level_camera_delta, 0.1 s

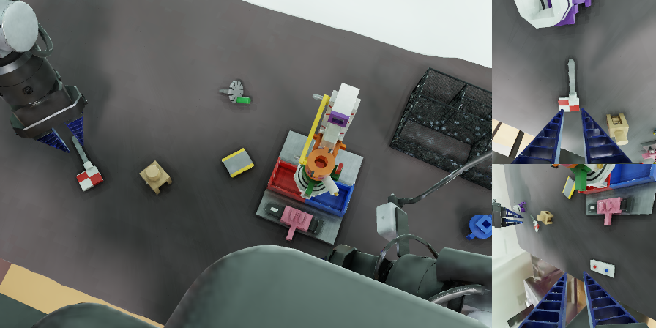R 90 722 94, -61 70 36, 67 70 -23, 24. L -316 826 324, 12 97 -21, 86 1 52, 26. Camera 892, 0 95 33, 100 0 0

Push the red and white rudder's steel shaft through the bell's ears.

R503503499499500499499 L499511499499499501501
